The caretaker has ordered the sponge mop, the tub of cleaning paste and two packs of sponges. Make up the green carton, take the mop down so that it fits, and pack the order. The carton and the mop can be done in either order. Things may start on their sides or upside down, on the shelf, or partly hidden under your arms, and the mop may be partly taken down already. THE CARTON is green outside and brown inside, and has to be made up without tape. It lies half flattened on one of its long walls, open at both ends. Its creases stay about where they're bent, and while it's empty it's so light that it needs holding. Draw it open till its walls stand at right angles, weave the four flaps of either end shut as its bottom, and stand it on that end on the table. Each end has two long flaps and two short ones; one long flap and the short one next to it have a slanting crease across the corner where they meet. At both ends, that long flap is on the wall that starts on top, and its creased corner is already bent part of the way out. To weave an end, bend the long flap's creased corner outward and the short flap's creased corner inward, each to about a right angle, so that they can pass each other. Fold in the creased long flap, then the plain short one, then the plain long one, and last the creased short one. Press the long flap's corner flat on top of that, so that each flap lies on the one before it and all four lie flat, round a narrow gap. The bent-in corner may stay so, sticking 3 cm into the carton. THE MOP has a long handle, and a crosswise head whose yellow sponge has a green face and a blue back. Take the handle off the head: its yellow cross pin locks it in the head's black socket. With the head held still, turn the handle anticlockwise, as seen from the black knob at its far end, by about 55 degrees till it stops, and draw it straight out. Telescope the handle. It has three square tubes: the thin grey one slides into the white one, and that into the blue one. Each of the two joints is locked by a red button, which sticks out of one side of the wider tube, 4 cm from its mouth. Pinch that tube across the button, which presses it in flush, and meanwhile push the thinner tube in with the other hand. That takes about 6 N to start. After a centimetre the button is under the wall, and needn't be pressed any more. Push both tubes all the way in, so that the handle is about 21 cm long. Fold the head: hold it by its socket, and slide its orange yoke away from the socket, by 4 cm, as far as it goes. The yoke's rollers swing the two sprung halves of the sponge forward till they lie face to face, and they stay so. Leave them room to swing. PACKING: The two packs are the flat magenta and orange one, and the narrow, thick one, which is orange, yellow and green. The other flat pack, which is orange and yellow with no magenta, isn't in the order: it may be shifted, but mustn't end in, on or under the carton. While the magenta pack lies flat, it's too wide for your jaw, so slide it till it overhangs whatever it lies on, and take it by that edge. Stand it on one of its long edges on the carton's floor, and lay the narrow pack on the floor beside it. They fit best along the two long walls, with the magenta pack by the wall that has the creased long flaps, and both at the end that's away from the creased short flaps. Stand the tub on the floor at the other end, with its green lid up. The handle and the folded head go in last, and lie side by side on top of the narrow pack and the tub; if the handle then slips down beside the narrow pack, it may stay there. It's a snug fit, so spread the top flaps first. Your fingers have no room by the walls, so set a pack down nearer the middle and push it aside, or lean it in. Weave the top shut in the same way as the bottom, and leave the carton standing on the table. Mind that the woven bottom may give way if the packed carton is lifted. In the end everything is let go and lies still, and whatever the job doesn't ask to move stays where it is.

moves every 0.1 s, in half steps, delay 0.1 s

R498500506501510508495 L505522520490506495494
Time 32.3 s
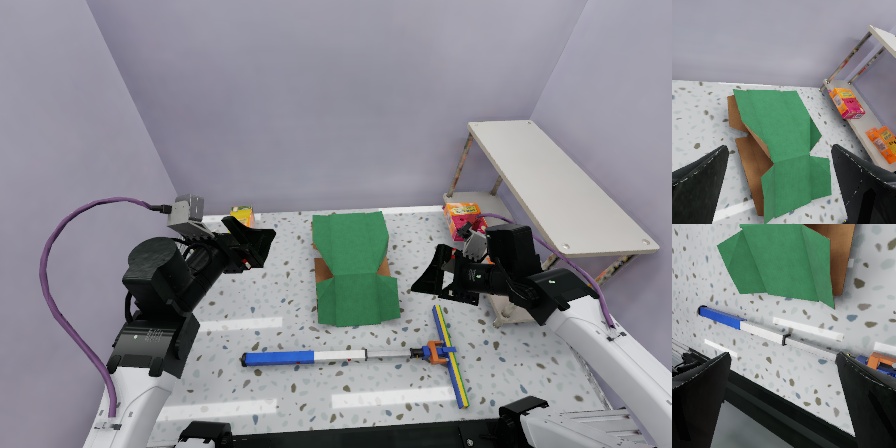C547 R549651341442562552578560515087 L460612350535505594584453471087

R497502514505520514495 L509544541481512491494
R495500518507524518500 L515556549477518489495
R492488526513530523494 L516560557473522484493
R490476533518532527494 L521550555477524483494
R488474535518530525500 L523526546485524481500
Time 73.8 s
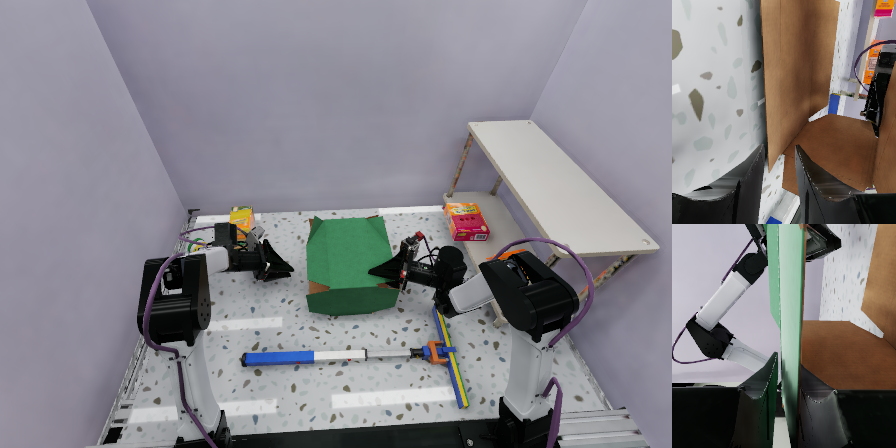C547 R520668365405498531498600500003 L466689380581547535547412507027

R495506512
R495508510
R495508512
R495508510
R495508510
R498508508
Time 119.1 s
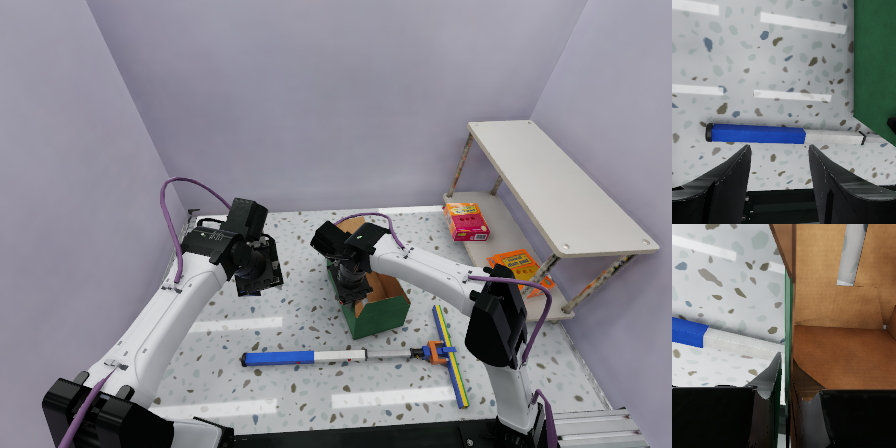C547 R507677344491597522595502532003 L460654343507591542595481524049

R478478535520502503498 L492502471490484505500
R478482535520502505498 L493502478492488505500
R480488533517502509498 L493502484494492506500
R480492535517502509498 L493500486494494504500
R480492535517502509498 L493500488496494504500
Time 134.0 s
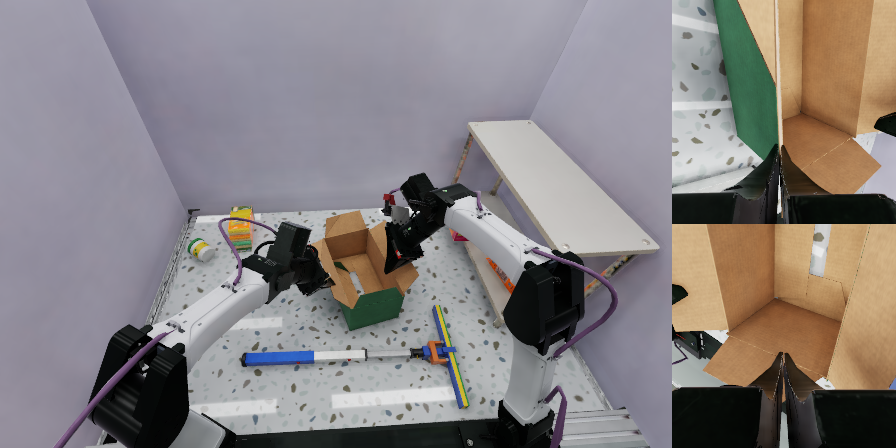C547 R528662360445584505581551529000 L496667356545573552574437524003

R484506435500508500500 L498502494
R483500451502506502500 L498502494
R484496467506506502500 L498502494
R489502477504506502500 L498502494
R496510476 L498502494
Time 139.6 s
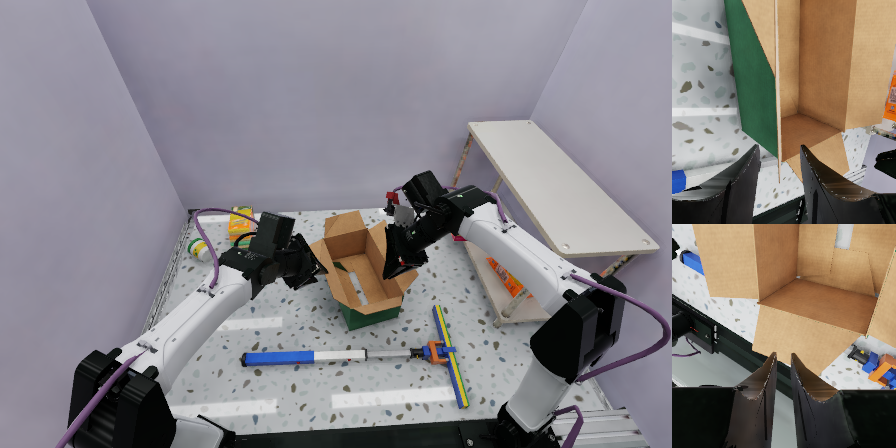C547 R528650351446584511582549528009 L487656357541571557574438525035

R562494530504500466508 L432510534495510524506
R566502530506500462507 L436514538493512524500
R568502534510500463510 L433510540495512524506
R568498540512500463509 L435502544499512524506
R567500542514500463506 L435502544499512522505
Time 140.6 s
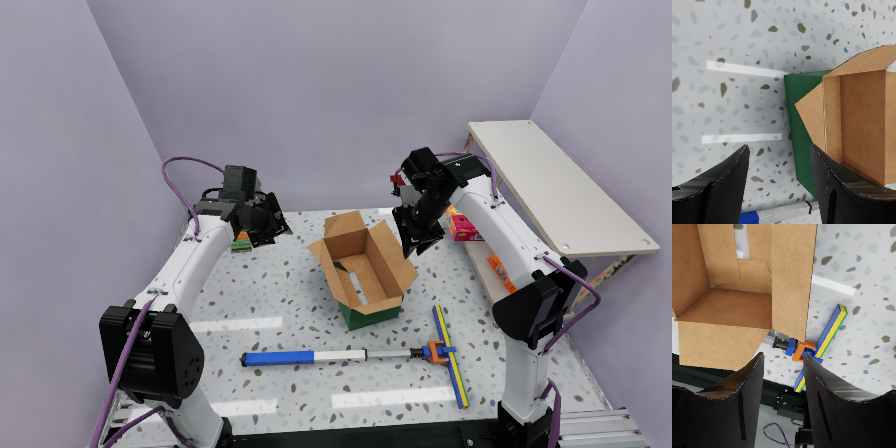C547 R546649365484597520594509533033 L461650384523575562588457519054

R571496547514502461507 L427516550498506526505
R571494547514502461510 L427522552498506526506
R573492549516502461509 L427528550498506526506
R573492547516502461506 L427530550499506524500
R573492547517504459509 L427538550499506524507
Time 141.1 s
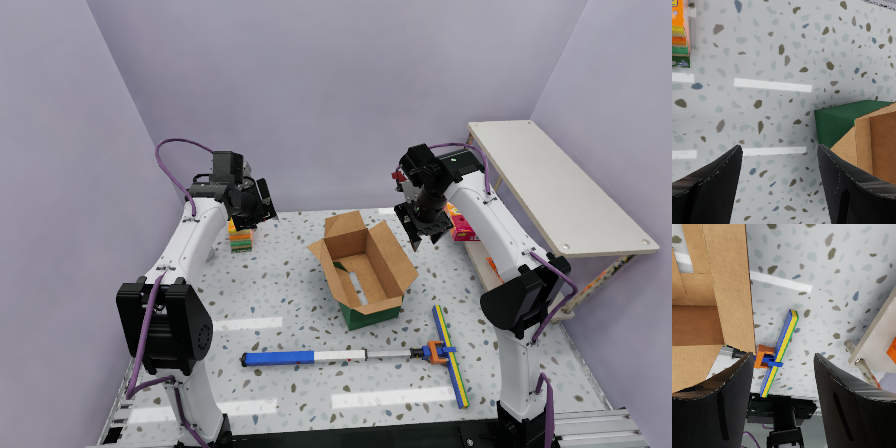C547 R555649373504596527593487533049 L448651397514575565593468517064

R571488549517504459509 L429542550499506524506
R571488551517504459507 L431546550501506524500
R573490551517504459509 L435552552501504524506
R575488549517504459509 L435554554504504524506
R575486551519504459506 L434552558507504522500
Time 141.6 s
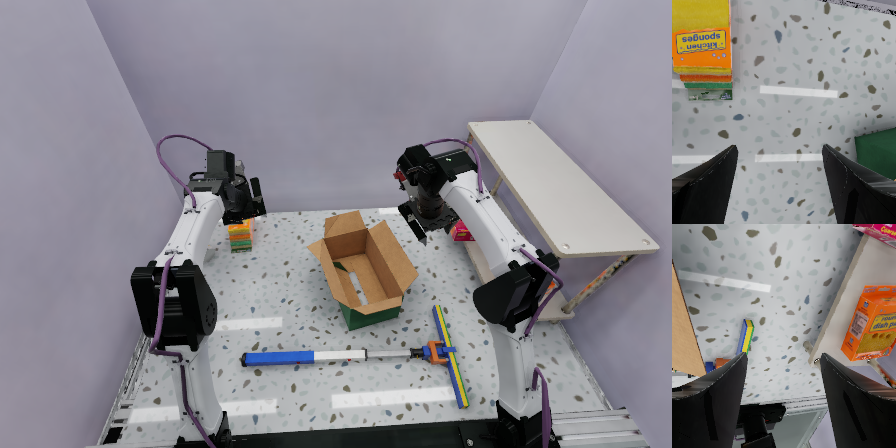C547 R563650379521592533589468532062 L438659406506576565596478516073

R557486544518504469500 L434552560509504523506
R540490535513504479500 L434548564511504523505
R527496524509502487500 L438546562511504523500
R521500519507504490500 L453532547509504519500
R519500517506504492500 L459526540509504515506
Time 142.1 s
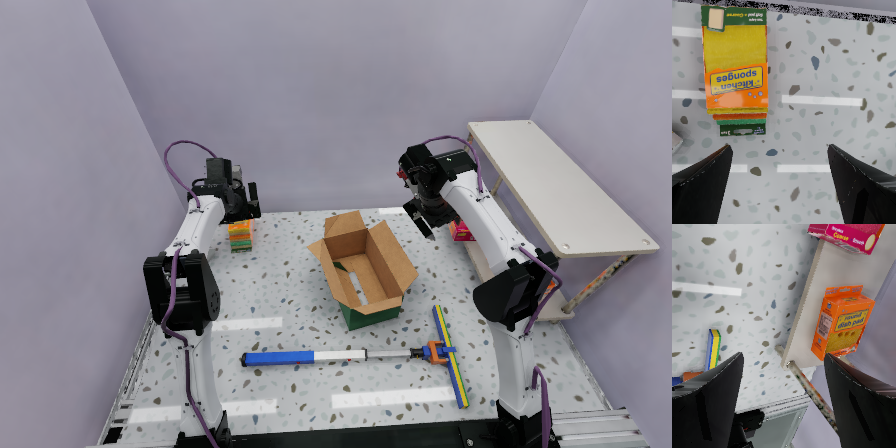C547 R569648383532587538584455531066 L427671417499574567598489514080

R517500515506504492500 L464520534507504512506
R515502513504504494500 L464516534507502512500
R509502509 L464518532507502512500
R506500504 L469520522503502510500
L473518516503502508500
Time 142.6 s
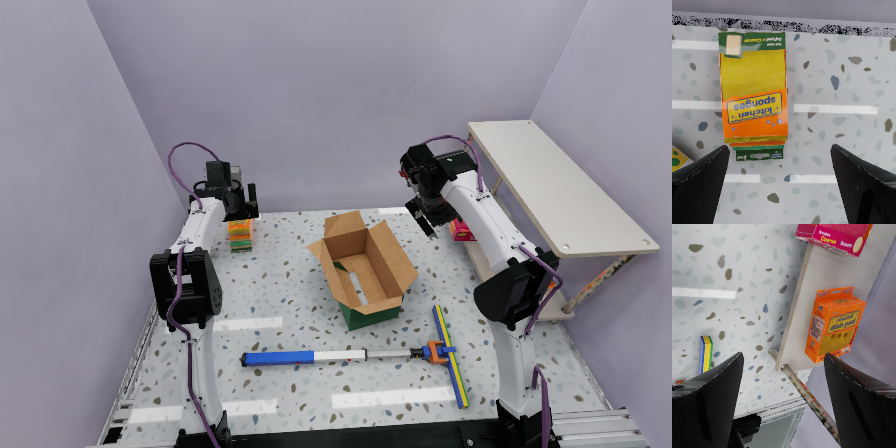C547 R571648385535585540583452528066 L423674422496572569599494513086

L475514516503502508500
L477512517503500508500
L477514517504500506500
L477516517504500506500
L479512511
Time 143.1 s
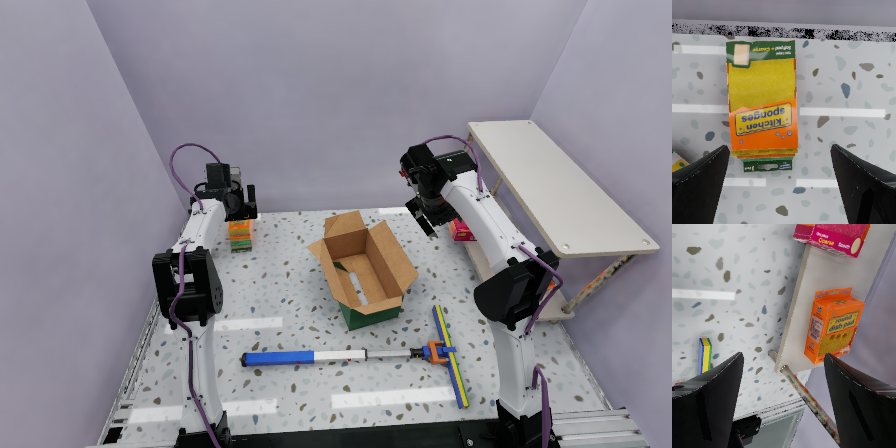C547 R571648385536584540583452528066 L421676424494571570599496512086

L482508507
L484504505
L486502505
L488504503
L488504503
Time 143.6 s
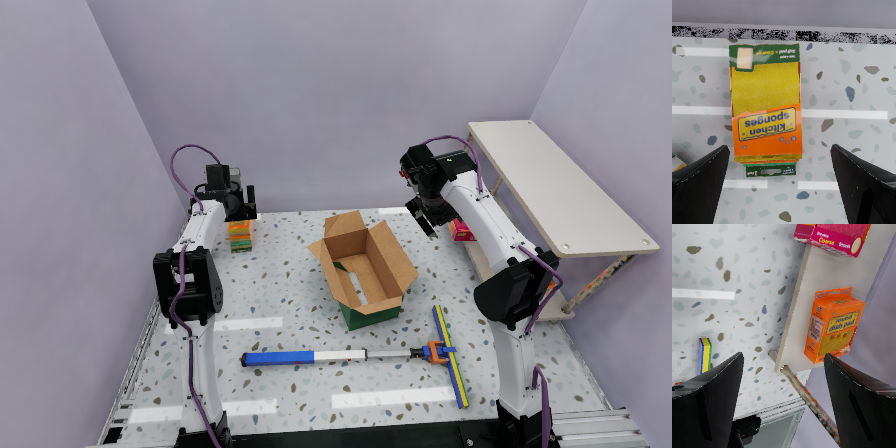C547 R571648385536584540583452528066 L420677425493570571599497512086

L488504503
L492506501
L496506500
hold
hold
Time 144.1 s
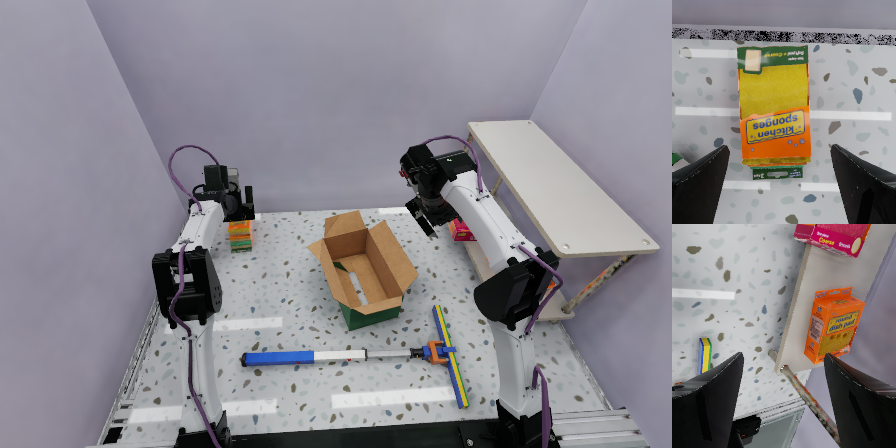C547 R571648385536584540583452528066 L418677426492570571599499512086

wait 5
L498522504498498500500
L492540507498496500500
L489550509498494500500
L492558505498494500500
L494554502
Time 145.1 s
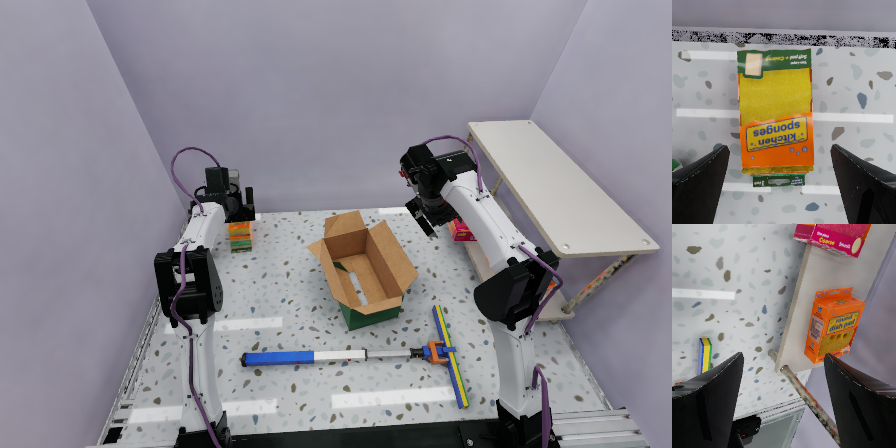C547 R571648385536584540583452528066 L418680427491569571599499513086

L496548498
L496542498
L498538498
L498540496
L498540494
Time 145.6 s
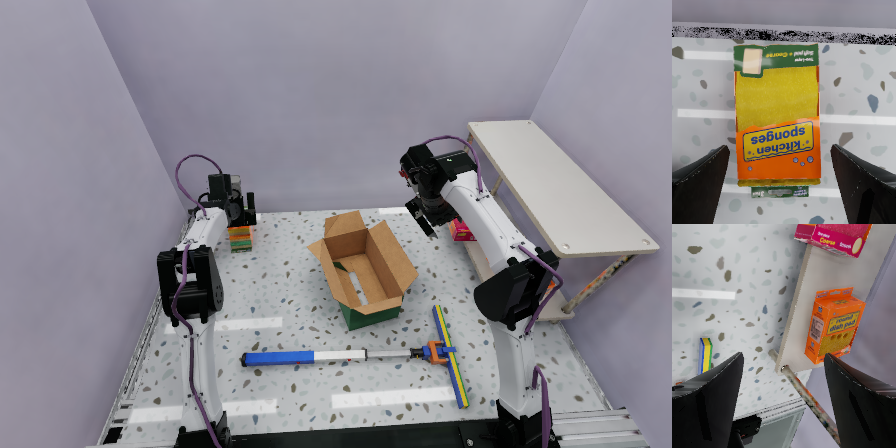C547 R571648385536585540583452528066 L417685428490569572599500513086

L498542494496498498500
L499540492494498498500
L499532492494498498500
L499528492494498498500
L499522492496498498500
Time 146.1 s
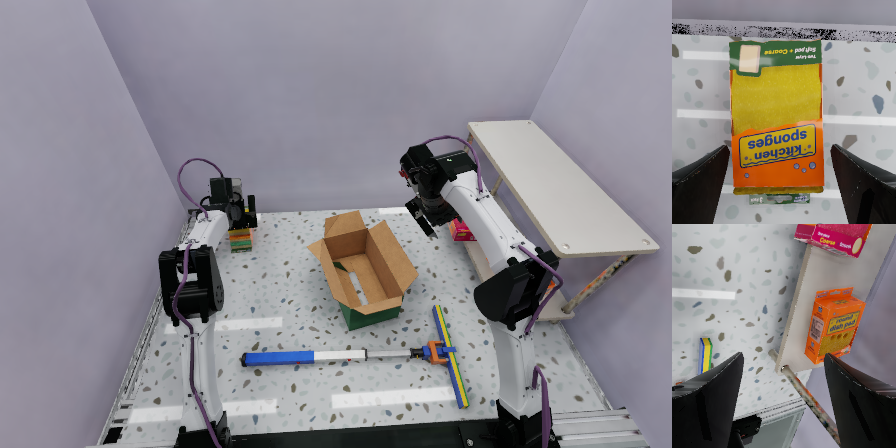C547 R571648385536585540583452528066 L417688428490569572599500513086

L499522492
L499522492
L499520490496498498500
L498514494
L498508496
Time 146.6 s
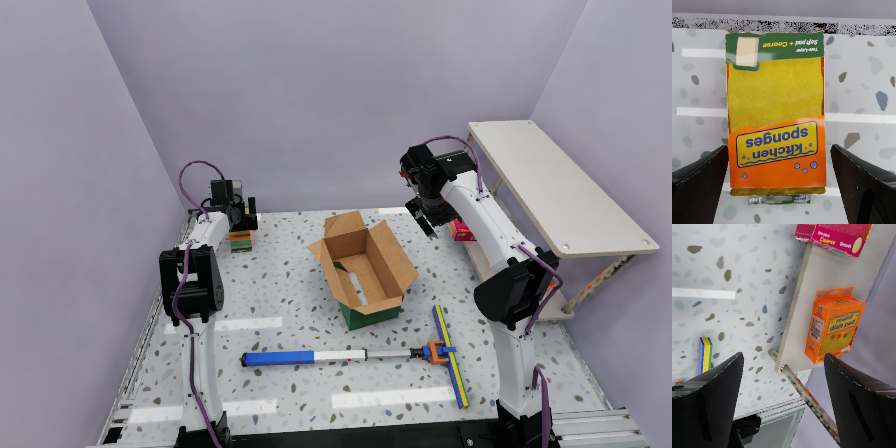C547 R571648385536585540583452528066 L417691427490570571599500513086

hold
hold
hold
hold
hold
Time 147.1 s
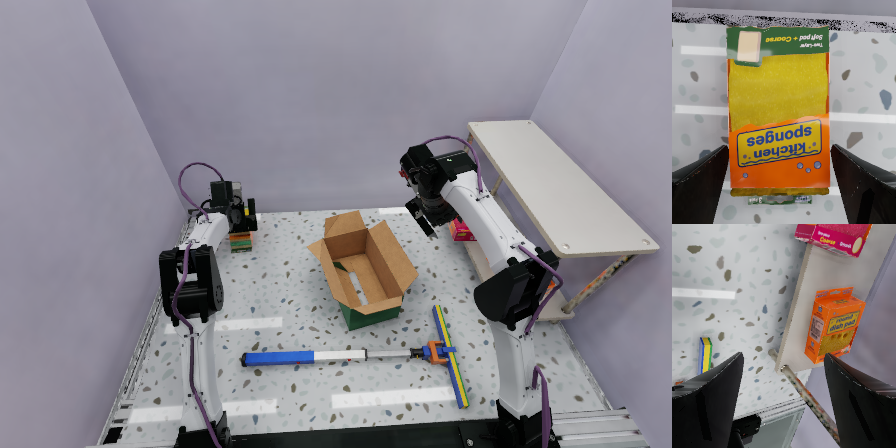C547 R571648385536585540583452528066 L417691427490570571599499514086

L502498500500500500495
L500498500500500500495
L502496500500500500494
L502498500500500500494
L500498500500500500495
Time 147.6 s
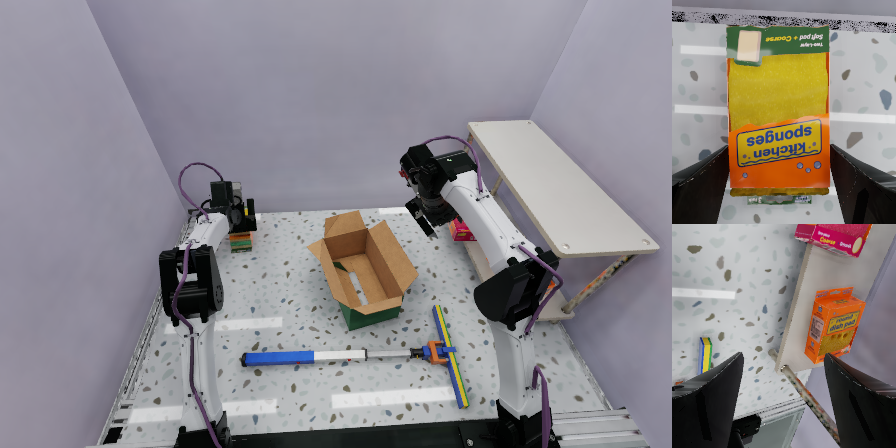C547 R571648385536585540583452528066 L417691427490570571599499515079

L500496500500500500494
L500496500500500500494
L502498500500500500494
L502498500500500500494
L502498500500500500494
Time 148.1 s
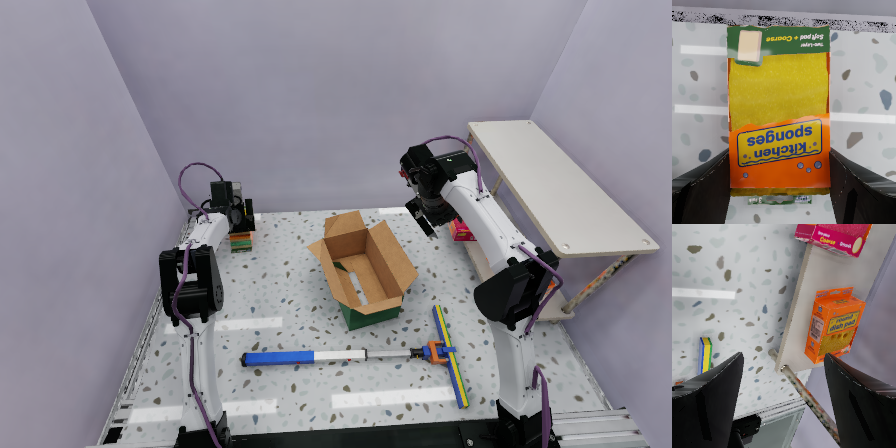C547 R571648385536585540583452528066 L417691427490570571599499515070

L502498500500500500494
L502498500500500500494
L502498500500500500494
L500498500500500500494
L502498500500500500495
